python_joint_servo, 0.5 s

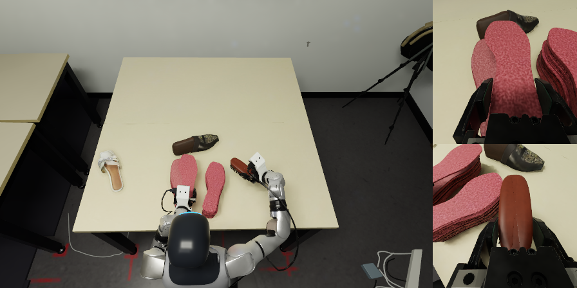R joints -55 -64 12 19 35 44 59, 379 -204 158, 57 58 -58, 70 -71 -1, 43. L joints -34 11 -13 -42 -64 74 71, 317 52 109, 91 -9 -41, -11 -99 -3, 57. Camera -108 -47 1121, 55 -3 -84, -3 -100 2
right.servo_j([-0.968, -1.112, 0.211, 0.329, 0.619, 0.770, 1.022])
right.gripper.move(0.043)
left.servo_j([-0.589, 0.191, -0.232, -0.735, -1.121, 1.294, 1.246])
left.gripper.move(0.057)

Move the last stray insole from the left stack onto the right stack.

right.servo_j([-0.962, -1.086, 0.182, 0.179, 0.675, 0.885, 0.938])
right.gripper.move(0.025)
left.servo_j([-0.698, 0.297, -0.266, -0.728, -1.355, 1.331, 1.172])
left.gripper.move(0.043)
